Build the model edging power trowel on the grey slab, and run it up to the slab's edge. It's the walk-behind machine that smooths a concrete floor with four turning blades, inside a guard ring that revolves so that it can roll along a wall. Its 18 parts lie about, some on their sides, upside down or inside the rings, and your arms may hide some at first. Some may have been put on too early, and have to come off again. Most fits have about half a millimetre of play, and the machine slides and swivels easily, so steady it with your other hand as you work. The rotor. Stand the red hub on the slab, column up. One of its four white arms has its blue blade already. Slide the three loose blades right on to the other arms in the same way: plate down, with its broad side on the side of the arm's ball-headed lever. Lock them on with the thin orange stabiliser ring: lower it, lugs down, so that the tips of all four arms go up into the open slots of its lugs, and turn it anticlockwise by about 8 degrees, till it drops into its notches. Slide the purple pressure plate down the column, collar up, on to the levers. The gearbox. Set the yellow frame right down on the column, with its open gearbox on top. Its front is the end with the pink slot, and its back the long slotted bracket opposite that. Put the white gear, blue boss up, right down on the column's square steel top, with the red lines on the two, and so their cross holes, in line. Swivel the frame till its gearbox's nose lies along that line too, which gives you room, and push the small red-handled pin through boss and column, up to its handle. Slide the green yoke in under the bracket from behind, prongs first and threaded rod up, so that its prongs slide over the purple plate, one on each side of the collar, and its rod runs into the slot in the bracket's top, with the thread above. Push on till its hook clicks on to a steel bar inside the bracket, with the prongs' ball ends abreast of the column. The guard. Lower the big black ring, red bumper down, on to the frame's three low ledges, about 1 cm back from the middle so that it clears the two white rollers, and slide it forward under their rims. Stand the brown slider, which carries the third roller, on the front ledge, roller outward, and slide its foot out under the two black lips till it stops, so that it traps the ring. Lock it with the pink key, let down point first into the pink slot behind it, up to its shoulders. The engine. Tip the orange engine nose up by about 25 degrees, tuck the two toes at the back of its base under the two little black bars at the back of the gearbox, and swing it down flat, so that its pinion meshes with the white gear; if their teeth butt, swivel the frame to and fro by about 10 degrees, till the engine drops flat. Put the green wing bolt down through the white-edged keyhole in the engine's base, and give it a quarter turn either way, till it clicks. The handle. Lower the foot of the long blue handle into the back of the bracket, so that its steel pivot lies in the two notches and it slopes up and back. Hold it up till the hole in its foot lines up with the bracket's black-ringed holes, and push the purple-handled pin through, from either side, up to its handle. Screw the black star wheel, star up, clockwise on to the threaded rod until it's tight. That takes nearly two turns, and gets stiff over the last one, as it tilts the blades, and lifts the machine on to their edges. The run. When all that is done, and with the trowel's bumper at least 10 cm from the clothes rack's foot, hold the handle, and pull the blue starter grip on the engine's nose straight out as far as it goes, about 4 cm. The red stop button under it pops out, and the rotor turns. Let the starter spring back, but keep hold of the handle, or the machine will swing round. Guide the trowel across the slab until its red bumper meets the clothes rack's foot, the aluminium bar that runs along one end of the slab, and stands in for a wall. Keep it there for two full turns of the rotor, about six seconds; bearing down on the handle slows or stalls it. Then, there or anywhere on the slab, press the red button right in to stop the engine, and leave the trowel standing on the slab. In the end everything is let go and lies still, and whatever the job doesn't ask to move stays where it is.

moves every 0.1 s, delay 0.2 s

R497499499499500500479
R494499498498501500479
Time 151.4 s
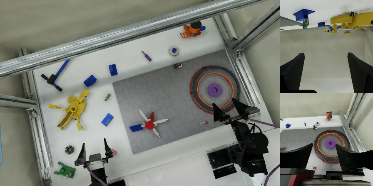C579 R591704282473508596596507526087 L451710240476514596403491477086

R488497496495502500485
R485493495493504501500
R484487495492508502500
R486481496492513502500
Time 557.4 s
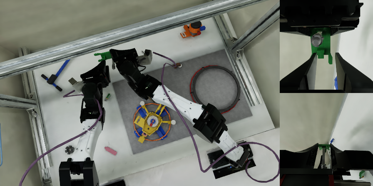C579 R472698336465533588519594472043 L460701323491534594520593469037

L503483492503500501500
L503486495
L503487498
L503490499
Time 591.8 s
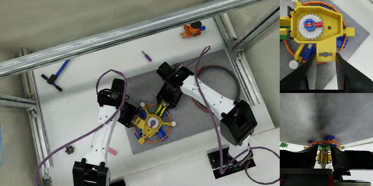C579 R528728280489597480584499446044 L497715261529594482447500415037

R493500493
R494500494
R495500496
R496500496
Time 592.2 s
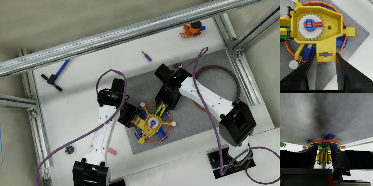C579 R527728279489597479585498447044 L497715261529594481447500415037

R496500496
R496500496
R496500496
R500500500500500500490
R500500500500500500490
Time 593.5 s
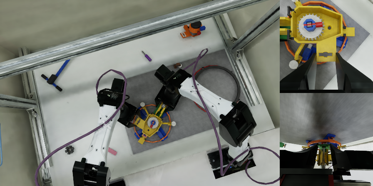C579 R526728278488597478584498446044 L497715261529594481447499415037

R493497489
R492496487498498503490
R492495486497498503490 L501500502
R492496487497498503490 L501500502
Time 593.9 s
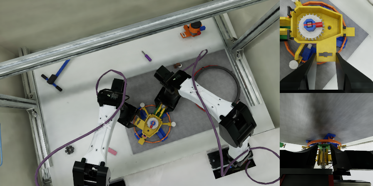C579 R526728277489597478584497445044 L496715260528594480447498415037

R492495487497498503490 L501500503
R492495488498498503490 L501500503
R492495488498498503490 L502500503
R493496488497498503490 L501500503
R493495488497498503490 L501500503
R492495488498498503490 L501500503
R492495488498498503490 L501500502
R493496488498498503490 L501500503
R493496489498498503490 L501500503
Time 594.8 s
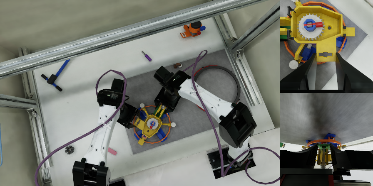C579 R526728276489597478583497445044 L496715260528594479447498415037

R493496489498498503490 L502500503
R493495489497498503490 L502500503
R493496489497498503490 L502500503
R493496489497498503490 L501500503
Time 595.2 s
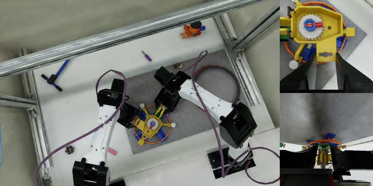C579 R526728276489597478583497445044 L496715260528594479446498416037

R493495489497498503490 L501500503
R493495489497498503490 L501500503
R493496489497498503490 L501500503
R493496489497498503490 L501500503
R492495489498497504490 L502500503
R492495489498497505490 L503500504
R491495487498497506490 L503500505
R490494485497497506490 L503500506
R489494484496497506490 L503500506
R489494482495497505490 L503500506
R490494482494497505490 L503500506
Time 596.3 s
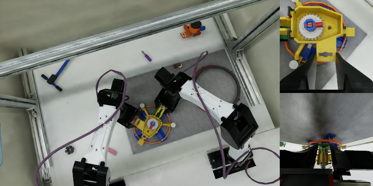C579 R526728276487597479583499445044 L496715260528594479446498416037

R491494484495497505490 L502500506
R493493486495498505490 L502500506
R494493486495498505490 L502500506
R494492486495498504490 L502500506
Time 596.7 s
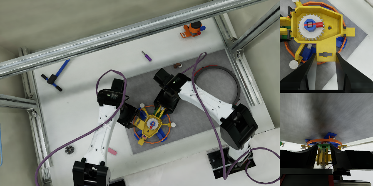C579 R525729275487597479584499445044 L496715260528594479447498415037

R493492486495498504490 L501500506
R493492486495498504490 L501500506
R493492487495498504490 L501500506
R493492487495497504490 L502500506
R493493486495497504490 L502500506
R493493487495498504490 L502500506
R493493487495498504490 L502500506
R493493487495498504490 L502500506
R493492487495498504490 L502500506
R493492486495498504490 L501500506
R493493486495498504490 L501500506
R493492487495498504490 L501500506
R493492487495497504490 L502500506
R493492487495497504490 L502500506
R493493486495498504490 L502500506
R493492486495498504490 L501500506
R493493486495498504490 L501500506
R493492486495497504490 L502500506
R494493488495498504490 L502500505
R495493490495498503490 L502500505
R497494493496498503490 L501500506
R499495496497499502490 L501500506
R501495499498499501490 L502500506
R502496502 L502500506
R503496503499500500490 L502500505
R504497506 L501500506
R506497508500501499490 L501500505
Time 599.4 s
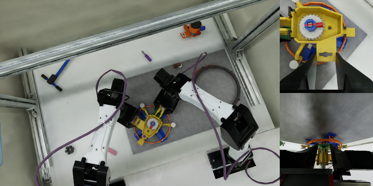C579 R525729275486597479584500445044 L496715260529594479447498415037

R506498509 L501500505
R506498509 L501501503
R506498509500500499490
R506499507
R505499506
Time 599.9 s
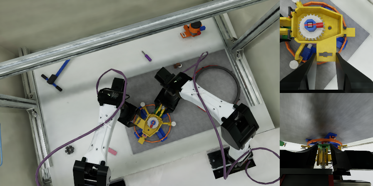C579 R526728276486597480583500444044 L497715261529594481447499415037

R505499505
R505499504
R505499504
R504499504
R504499503
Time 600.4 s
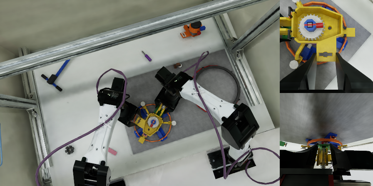C579 R526728277486597480583500444044 L497715262529594482447500415037

R503500501 L499500498
L498500496
L497500495498501502490
R500501498 L497500495498501502490
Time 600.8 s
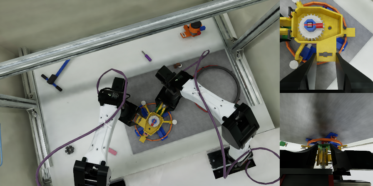C579 R527728278487597481583501445044 L498715262530594483448501415037

L497500495498501501490
L497500495498501501490
L497500495
L497500495
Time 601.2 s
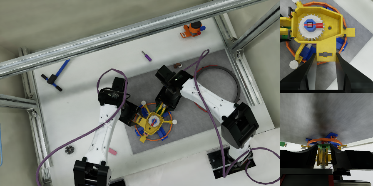C579 R527728278487597481583500445044 L498715262530594483448501415037

L497500495
L497500496
L498500496
L498500497
L498501497
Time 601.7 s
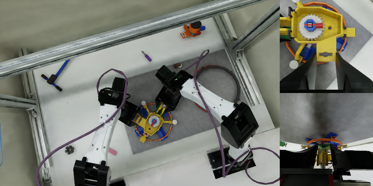C579 R527728277487597480583500445044 L498715262530594482448501415037

L498501498
L498501498
L498501499
L498501499
L498501499
R500500500501500499526 L498501499
R501500500501500499526 L498501499
R501500500501500499525 L498501499
R498501505 L499501498
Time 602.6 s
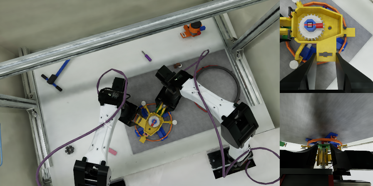C579 R527728277488597478583498445055 L498715262530594482447501415037

R496501507503501502500 L499501498
R496501507503501502500
R496501507503501502500
R496500506503501502500
R497499505
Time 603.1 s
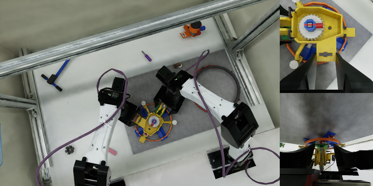C579 R528728276489597477584497445069 L498715262530594482447501415037

R499493505
R501487505
R503472505
R504458507500500500500
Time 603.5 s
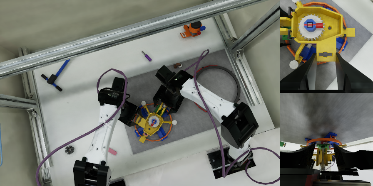C579 R527728277487597479584499445069 L498715262530594482447501415037

R504447506
R506442503
R509450498
R511454494
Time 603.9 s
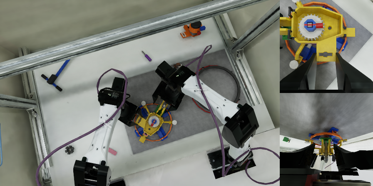C579 R525719280486597480584501445069 L498715262530594482447501415037

R511456494
R513465497500499498500
R515473500502498498500
R525487505507495496467
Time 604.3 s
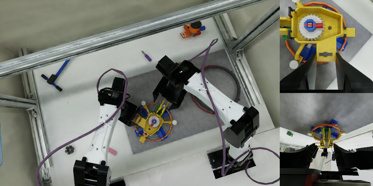C579 R525708280486597480584501445069 L498715262530594482447501415037

R531492511512493495467
R539496518519490494476
R543498524524488494500
R544501529527486494500 L499500497499497501490
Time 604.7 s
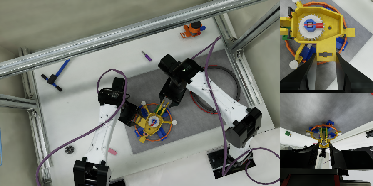C579 R530707281491598482586498449037 L498715262530594482447501415037

R543504534529485495500 L499501496499494500490
R542508536530485494500 L498501494499488500490
R541510538530484494500 L497501492500484501490
R528503533525488496500 L498500494500487501490
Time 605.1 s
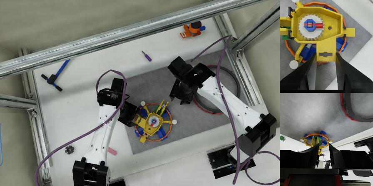C579 R543711284499600499592501460036 L498716262532593483450501413037

R527503534525488496500 L498500494500485502490
R527505535525488496500 L500501495500483501490
R525504530522490497500 L500501496500485501490
R524502530522491497500 L501501498500487501490
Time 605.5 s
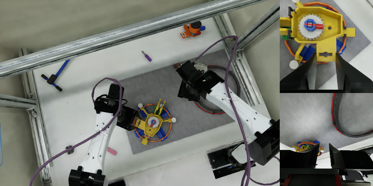C579 R553716290503598517596502472036 L497716258534593486462500407037

R519499532522492498500 L501500500500489501490
R518500529521492498500 L502501500501490501490
R517499527519493498500 L502501501501491501490
R511494525516495499500 L501500503501494501490
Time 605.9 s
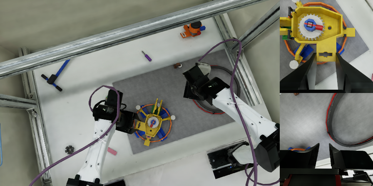C579 R561722293505595530598501481036 L497716256535593490473499404037

R509492523515496499500 L501500504501496501490
R507491521514497499500 L501500505502497501490
R509492518513498499500 L501500505502497501490
R510492517512498499500 L501500505502498501490
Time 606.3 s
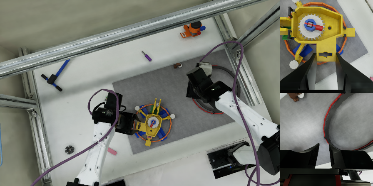C579 R564725296505592538599500487036 L497716255536593491478499402037

R510492518512499500500 L501500505502498501490
R510492518512499500500 L500500505
R508491517511499500500 L499500504
R505489515510500500500 L499500504
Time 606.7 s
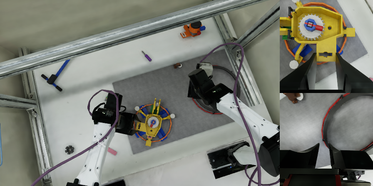C579 R566726297505591542600499490036 L497716255536593491479498402037

R503487514509500500500 L499500504
R503487513509501500500 L499501504
R503487511508501500500 L499501504
R504487510507501500500 L499501504
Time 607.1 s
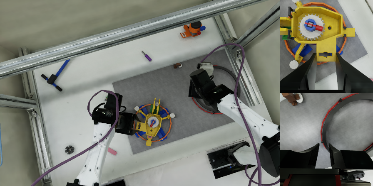C579 R567727299504590544600499492036 L497715255536593491481498402037

R503488509506501501500 L500501503
R502492507505501501500 L500501503
R501497504 L500501503
L499501502
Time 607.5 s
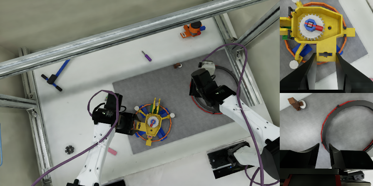C579 R567724301504587549600500491036 L497715256536593492481498402037

R500502499 L499501502
R500502499
R500502499
R500502499
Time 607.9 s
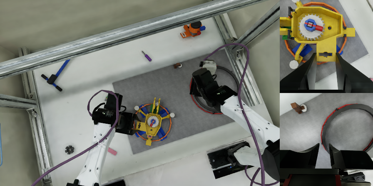C579 R568723302504586551600501491036 L497715256535593492481499402037

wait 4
R499506502
R498511506498500500500
R498515508
R498518508
R497516508
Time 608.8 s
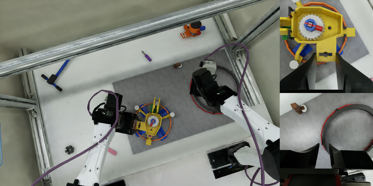C579 R568724302504586551600501491036 L497716256535593492481499402037

R495512508
R496509507
R496510506498499501500
R497511506
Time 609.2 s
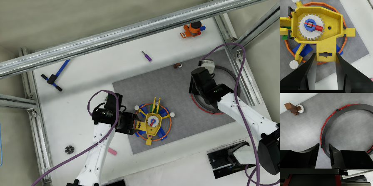C579 R568728304505586550600500490036 L497716256535593492481499402037

R496511506
R495508505
R495505504
R495502503
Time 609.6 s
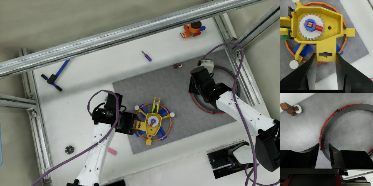C579 R569731305506587549599499490036 L497716256535593492481499402037

R495502503
R495503502
R495503502
R496502502
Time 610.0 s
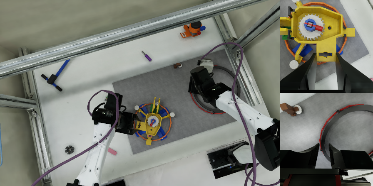C579 R568731305506587550600499490036 L497716256535593492481499402037

R497500503
R497498504
R498497504
R498497503
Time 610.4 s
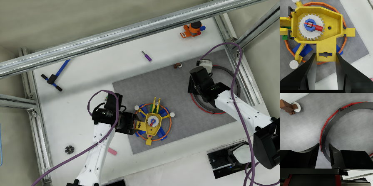C579 R568732305505588548600500491036 L497716256535593493481499402037

hold
hold
hold
hold
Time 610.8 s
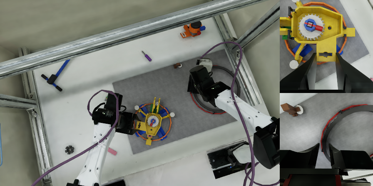C579 R567732306504587549600501491036 L497716256535593493481499402037

hold
R501500499500500500464
R501500499500500500464
R500500499500500500477
R501500499500500500489
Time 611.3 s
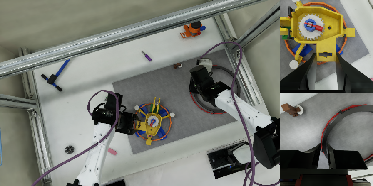C579 R567732306504587549600501491017 L497716256535593493481499402037

R501500499500500500489
R501500499500500500489
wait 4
R500495499 L500500499
R500490499
R501483500 L500500498
R501476500501501500490 L500500497
R503463502505503502490 L500500497500500500527
R504451505510505505490 L500500497500500500527
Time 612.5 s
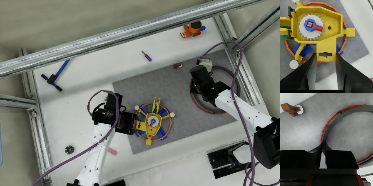C579 R567731306504588548600500491012 L497716256535593493481500402037

R504441505513506507490 L499499498499500500526
R504438505515507507490 L504494493497500497500
R503439503514507507490 L506491488494500495500
R504456502510506504490 L507491488494501495500
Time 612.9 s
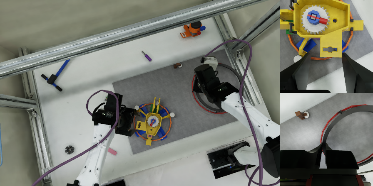C579 R568720306501584554599505490012 L495718259530595499481505402063

R502457499510504504490 L505488489494500495500
R500456495510503504490 L504484490495500495500
R499449492511502505490 L503481492496500495500
R498454495511502505490 L504481493497501494500
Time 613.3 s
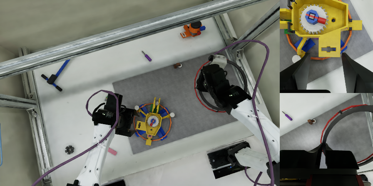C579 R568708307498578562598512488012 L495718258530595497481503402063

R493453491511499505490 L503476494497501494500
R489456487510496504490 L501472494497500494500
R486455482509493504490 L500467495498501494500
R481452478509489503490 L500468494498501494500
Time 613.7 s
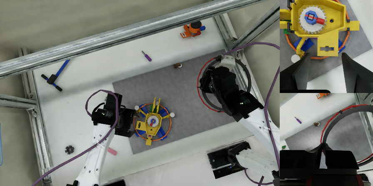C579 R567697304494572569598518490012 L494716258530595496481501402063

R477454475509485503490 L501470491498502494500
R478464476507485501490 L503475490498502495500
R475474474504481499490 L502478490501503496500
R471480472502478498490 L501480492504504496500
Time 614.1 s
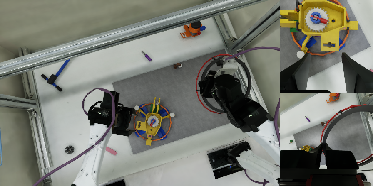C579 R562686298484567573598522501012 L493711259530595497482502402063

R466484469501474497490 L497480494511507498500
R463487467501472496490 L493481495515509500500
R464490467501472496490 L489484495519510502500
R464493467501472495490 L487486498522511504500
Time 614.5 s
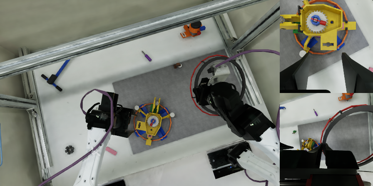C579 R554683291471567568596520521012 L492707258530595501480508402063

R465496468501472495490 L487488499523512504500
R465500468500471494490 L487488502523512505500
R465504469499471493490 L489489503521511504500
R466507469499471493490 L491490504519510504500
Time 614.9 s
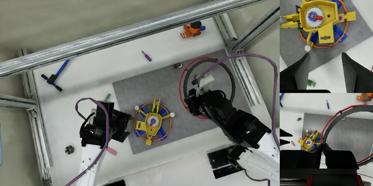C579 R544682281457569558587515546012 L488704256526595518471526408063

R467508467499471493490 L495493503513508502500
R468508465499471494490 L498495503508506501500
R468507464499471495490 L500497503504505499500
R469508464499471495490 L501499501502504499500
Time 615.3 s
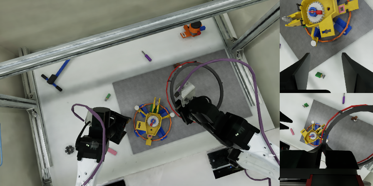C579 R535686272449574543573511567012 L485701257524592532464539415063

R471509463499471495490 L502499499501503498500
R472510462499471495490 L502499498500503498500
R473511461499471495490 L502499498500503498500
R474512460498471495490 L502499498
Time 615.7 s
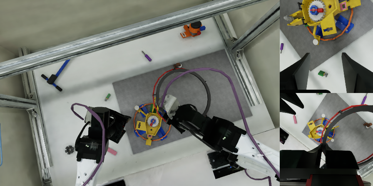C579 R527691261445579527553508584012 L485701258524591534462541417063

R476514459498471496490 L503498498
R477515458497471496490 L503498499
R480515458497472496490 L502499499
R480515459497472496490
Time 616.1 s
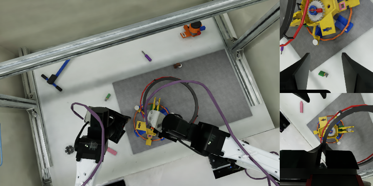C579 R521697250445583510530508595012 L485701258525591534461542418063

R484512465498477497490
R487509472498481499490
R491508481498487500490
R493508488499492501490
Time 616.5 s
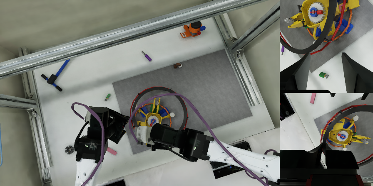C579 R516703240450586495507510599012 L485701257526590534461542418063

R494514492499495501490
R494519493499496501490
R496519492499496501490
R496519492499497501490
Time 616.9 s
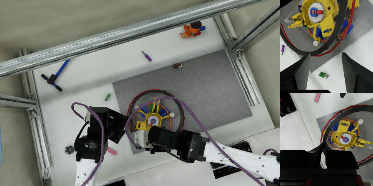C579 R515705238450586492501510600012 L485701257526590534461542418063

R494516493499497502490
R494514493499497502490
R494514493499497501490
R495511493499497501490
